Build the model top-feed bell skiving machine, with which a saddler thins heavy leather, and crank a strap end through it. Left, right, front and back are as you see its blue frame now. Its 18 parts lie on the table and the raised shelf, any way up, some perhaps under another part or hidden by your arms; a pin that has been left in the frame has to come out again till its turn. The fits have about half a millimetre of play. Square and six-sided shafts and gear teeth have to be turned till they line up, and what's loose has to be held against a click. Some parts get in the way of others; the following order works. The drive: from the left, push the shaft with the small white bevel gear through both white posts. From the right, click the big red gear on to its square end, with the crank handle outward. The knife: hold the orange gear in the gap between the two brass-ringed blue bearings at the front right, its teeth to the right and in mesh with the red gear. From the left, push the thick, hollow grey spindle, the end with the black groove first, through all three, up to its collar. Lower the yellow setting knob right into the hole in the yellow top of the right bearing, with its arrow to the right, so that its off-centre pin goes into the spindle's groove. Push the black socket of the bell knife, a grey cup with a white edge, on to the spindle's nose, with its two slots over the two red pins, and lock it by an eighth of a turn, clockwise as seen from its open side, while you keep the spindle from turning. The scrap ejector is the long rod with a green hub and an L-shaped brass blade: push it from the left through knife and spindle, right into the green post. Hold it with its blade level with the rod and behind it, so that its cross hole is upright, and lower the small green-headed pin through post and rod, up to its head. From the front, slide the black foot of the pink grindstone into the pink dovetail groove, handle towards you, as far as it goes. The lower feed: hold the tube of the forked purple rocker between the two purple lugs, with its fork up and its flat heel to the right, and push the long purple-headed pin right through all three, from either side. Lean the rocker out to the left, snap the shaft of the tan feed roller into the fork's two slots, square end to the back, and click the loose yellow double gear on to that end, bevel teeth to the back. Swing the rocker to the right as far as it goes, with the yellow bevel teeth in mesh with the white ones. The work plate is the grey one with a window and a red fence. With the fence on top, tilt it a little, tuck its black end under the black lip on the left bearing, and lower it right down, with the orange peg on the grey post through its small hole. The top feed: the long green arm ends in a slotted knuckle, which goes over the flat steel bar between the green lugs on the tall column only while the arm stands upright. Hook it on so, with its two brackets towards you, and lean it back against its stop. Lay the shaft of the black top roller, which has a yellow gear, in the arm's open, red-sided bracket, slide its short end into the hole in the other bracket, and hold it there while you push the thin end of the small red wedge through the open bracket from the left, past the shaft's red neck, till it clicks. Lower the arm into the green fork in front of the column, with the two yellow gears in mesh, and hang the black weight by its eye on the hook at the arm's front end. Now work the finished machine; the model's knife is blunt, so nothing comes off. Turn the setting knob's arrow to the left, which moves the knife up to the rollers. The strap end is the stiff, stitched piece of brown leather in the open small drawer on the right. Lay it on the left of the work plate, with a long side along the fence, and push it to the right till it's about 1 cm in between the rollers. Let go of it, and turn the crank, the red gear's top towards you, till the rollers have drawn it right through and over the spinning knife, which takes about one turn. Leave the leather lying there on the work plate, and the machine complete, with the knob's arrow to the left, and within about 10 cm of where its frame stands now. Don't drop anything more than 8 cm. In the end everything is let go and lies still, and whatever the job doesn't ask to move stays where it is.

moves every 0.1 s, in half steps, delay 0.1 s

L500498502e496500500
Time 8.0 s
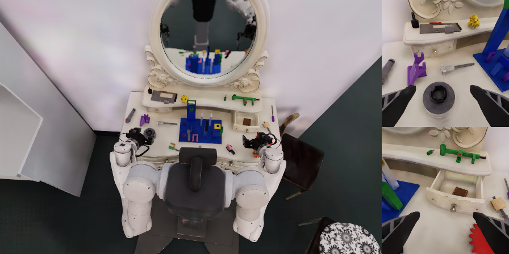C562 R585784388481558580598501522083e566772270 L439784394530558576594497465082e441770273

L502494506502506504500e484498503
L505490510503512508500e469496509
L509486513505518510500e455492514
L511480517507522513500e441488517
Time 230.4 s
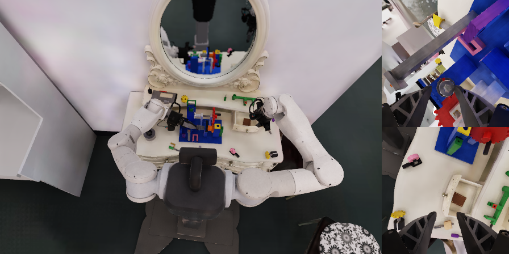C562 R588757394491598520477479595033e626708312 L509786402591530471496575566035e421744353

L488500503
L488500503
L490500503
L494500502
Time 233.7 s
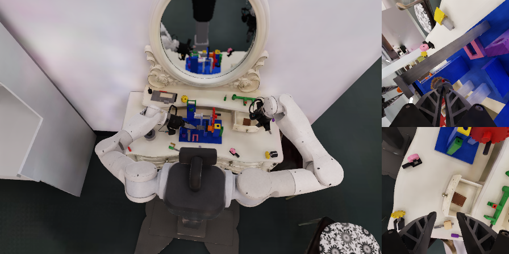C562 R588757394491598520477479595033e626708312 L509787402591541490471577557000e409742344

L510498497
L510498497
L510498497
L510500497
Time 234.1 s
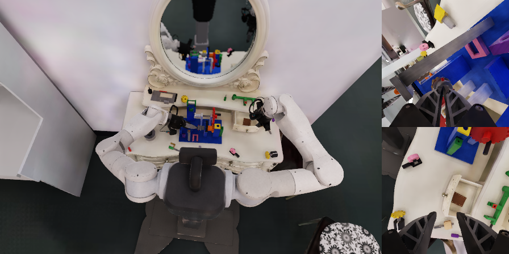C562 R588757394491598520477479595033e626708312 L511787402591541490471577558000e409742345

L510500497
L512500497
L510500497
L510498497
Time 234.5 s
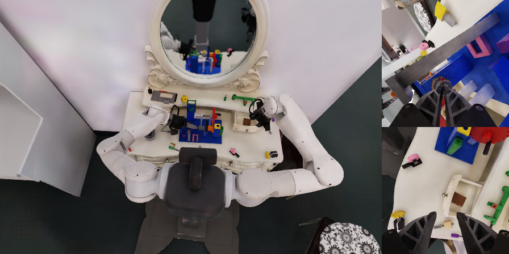C562 R588757394491598520477479595033e626708312 L512787402591541491471576558000e410743345

L512498497
L510498495
L508500495
L506500498
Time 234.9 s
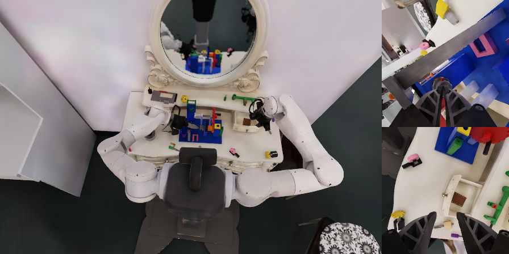C562 R588757394491598520477479595033e626708312 L514787402591541490471577558000e411743345

L508500497
L508500497
L508500497
L508500497
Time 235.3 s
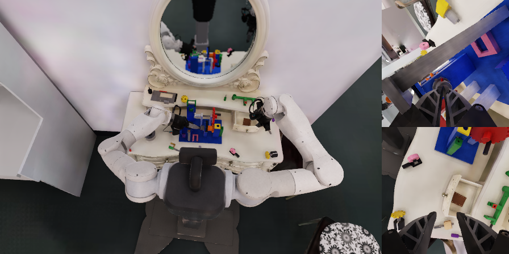C562 R588757394491598520477479595033e626708312 L515787402591541491471576558000e411743346

L508500497
L508500497
L508500497
L508500497
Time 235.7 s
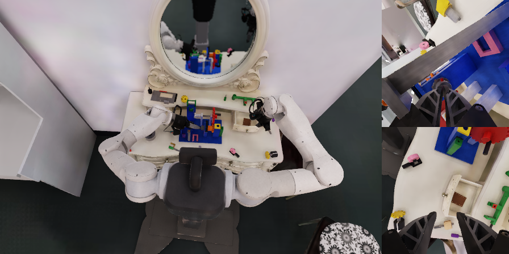C562 R588757394491598520477479595033e626708312 L516787402591541491471576558000e412744346

L510498495
L512498495
L500500500
L500500500500500500500
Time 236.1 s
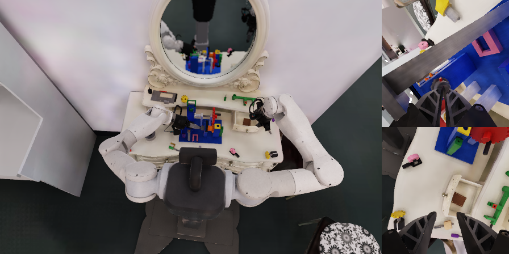C562 R588757394491598520477479595033e626708312 L516787402590542490471577557000e412744346

hold
hold
hold
hold
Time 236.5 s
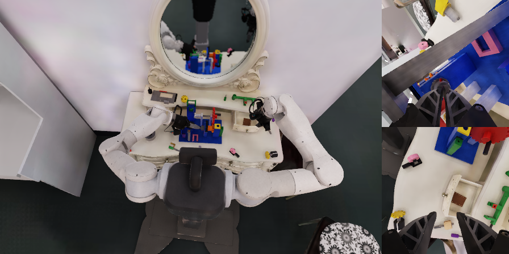C562 R588757394491598520477479595033e626708312 L516787402590542491470576558000e411743346

L486486499499496506533
L474474498497492510533
L481452494494488521524
L497440486490482529505e469460494
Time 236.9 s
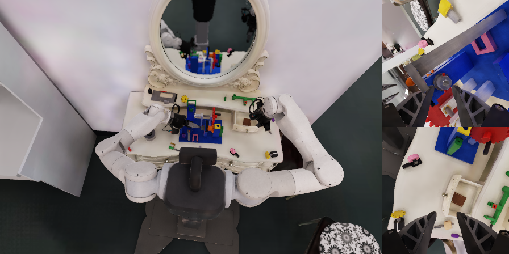C562 R588757394491598520477479595033e626708312 L512783402586550495459575552032e408740344

L508436477494482529500e472450504
L506452473494484531500
L507466467493484531500
L507476467493482531500
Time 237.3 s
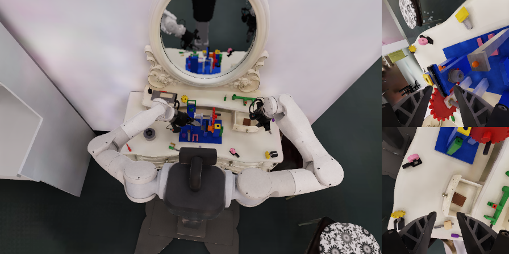C562 R588757394491598520477479595033e626708312 L513773398574567503437567540033e404733345

L507486463493482531500
L507490461493482531500
L509496459493482531500
L509500459493482531500
